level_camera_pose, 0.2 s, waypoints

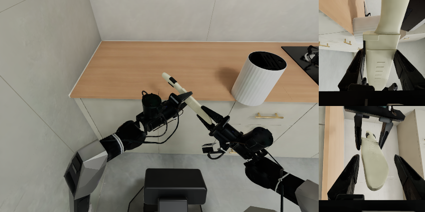R 146 431 350, -71 -21 67, 4 -96 -26, 61. L 104 426 416, 79 3 61, 9 -99 -7, 48. Camera 753, -1 75 66, 100 1 0
R537608338429479567504404474061 L526607354579503561509401493048

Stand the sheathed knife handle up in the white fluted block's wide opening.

R536608338429480568503403475065 L526606354579502561508401493005
